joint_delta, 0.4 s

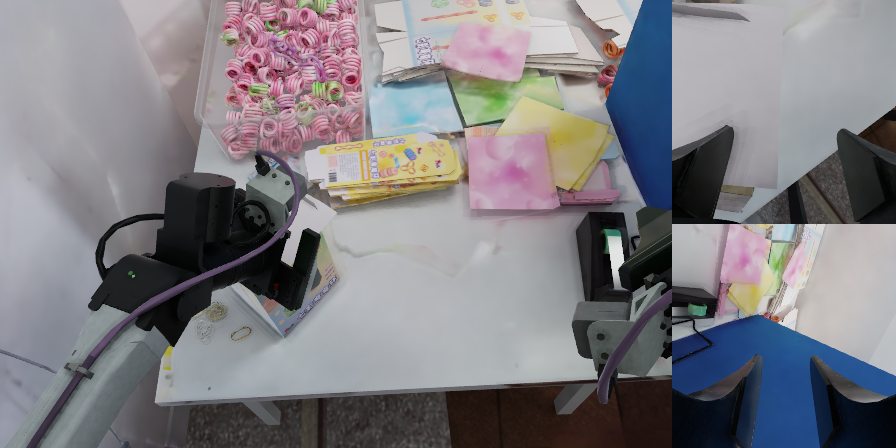R joints 19 61 87 -59 -12 -98, 281 -212 375, 70 47 -54, 45 29 84, 40. L joints -17 76 72 -39 12 10, 331 179 222, 62 -41 -67, -53 -84 3, 86. Camera -2 1 855, 52 16 -84, 9 -99 -13

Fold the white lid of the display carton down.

R500500500500500500501 L490497491503476496501
